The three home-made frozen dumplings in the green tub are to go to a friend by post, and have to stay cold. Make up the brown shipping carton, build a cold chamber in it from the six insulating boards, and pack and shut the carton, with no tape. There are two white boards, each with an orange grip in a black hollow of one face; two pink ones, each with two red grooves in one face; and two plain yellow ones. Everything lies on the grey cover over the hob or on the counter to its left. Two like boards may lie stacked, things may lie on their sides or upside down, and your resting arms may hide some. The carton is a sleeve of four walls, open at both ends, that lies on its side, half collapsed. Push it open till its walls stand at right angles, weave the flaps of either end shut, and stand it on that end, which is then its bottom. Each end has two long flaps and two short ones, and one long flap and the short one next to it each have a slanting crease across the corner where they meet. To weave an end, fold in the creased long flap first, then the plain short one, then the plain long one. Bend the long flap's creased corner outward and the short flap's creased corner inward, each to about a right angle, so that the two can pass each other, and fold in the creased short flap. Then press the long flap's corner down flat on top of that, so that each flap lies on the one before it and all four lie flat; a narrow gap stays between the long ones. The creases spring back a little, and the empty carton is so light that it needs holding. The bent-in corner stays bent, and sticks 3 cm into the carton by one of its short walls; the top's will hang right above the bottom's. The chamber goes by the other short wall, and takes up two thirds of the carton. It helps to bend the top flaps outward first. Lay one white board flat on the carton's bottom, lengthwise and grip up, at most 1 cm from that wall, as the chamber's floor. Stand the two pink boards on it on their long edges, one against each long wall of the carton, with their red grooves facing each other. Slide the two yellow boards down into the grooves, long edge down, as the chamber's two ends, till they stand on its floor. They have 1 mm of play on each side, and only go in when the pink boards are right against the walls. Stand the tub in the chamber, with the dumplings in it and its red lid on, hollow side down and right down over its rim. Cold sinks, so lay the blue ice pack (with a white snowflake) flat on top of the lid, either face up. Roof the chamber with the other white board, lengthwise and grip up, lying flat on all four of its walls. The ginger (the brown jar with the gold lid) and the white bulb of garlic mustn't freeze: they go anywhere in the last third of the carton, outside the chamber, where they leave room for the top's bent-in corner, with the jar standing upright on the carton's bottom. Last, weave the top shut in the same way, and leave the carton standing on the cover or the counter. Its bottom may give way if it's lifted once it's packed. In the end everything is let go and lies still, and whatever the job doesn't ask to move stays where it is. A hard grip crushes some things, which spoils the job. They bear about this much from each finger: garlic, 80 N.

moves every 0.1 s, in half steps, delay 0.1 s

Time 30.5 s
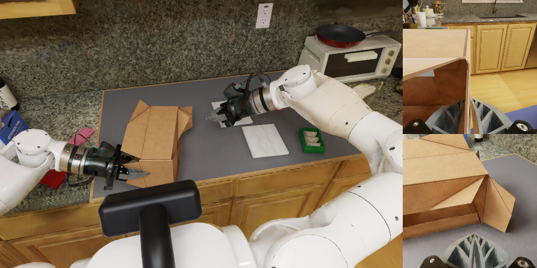C544 R504636412418553521526501597000e594591323 L462648363594533500500499400003e372625287

R498492511
hold
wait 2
R493510526
R487522554
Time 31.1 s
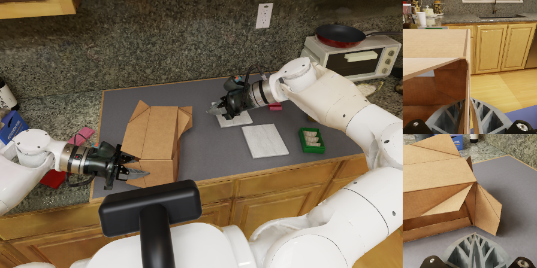C544 R504634415419554523527500596000e591589326 L462648363594533500500499400003e372625287

R486526552
R480526551
R478526560
R480524551
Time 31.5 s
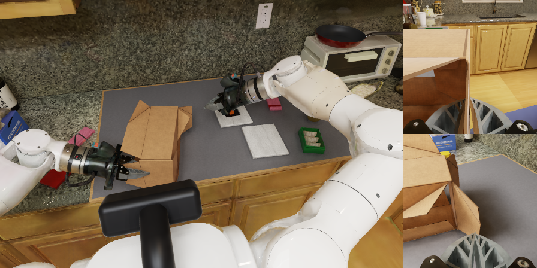C544 R502638426419553523527500596000e584587335 L462648363594533500500499400003e372625287

R457518531
R435510522
R449506511
R450504504
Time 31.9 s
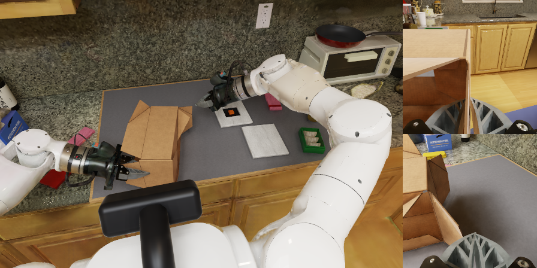C544 R494641433419554522527501596000e576587342 L462648363594533500500499400003e372625287

R439500502
R451500498
R489494486
R519486484
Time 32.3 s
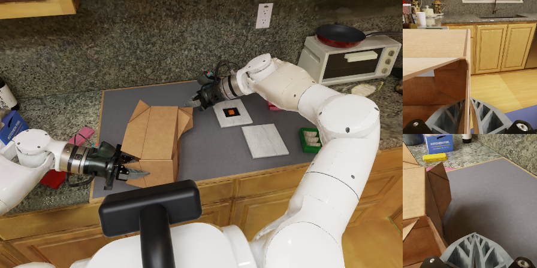C544 R485641433419554522527500596000e573587344 L462648363594533500500499400003e372625287

R527484482
R525488484
R519496484
R515498483
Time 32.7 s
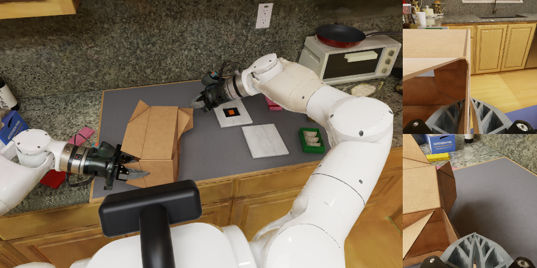C544 R488640429419554522526501596000e577586341 L462648363594533500500499400003e372625287

R510502481
R510504481
R506506480
R505506483
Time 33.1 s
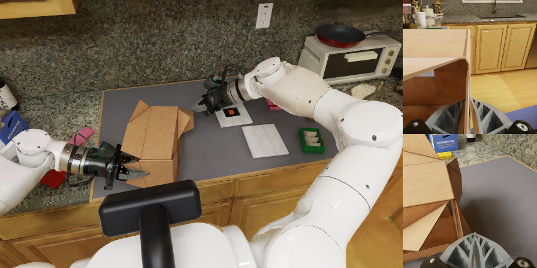C544 R490641425419554522526501596000e580586338 L462648363594533500500499400003e372625287

R500508482
R498510482
R495512485
R491512488
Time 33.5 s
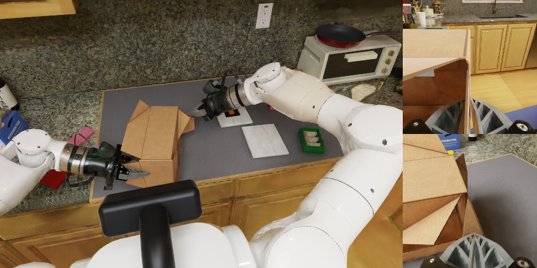C544 R489643422419554522527501596000e582587336 L462648363594533500500499400003e372625287

R494506493
R499502496
R520482496
R537462490
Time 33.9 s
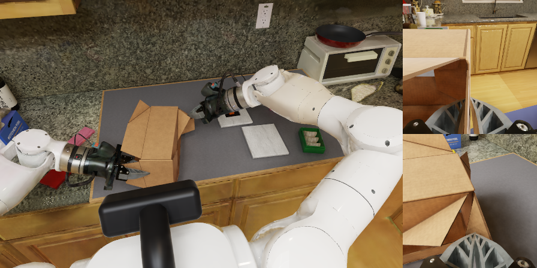C544 R488643420419554522526501596000e583587335 L462648363594533500500499400003e372625287

R547456490
R545468489
R538480488
R523486493
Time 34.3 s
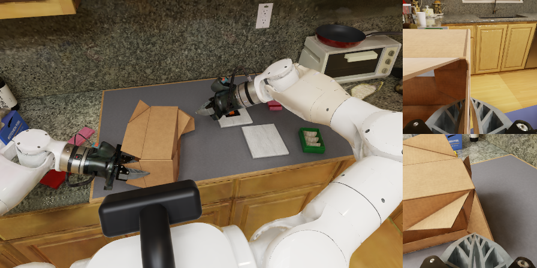C544 R496637418419554522526501596000e587587331 L462648363594533500500499400003e372625287

R519490494
R519492492
R519492494
R517492494
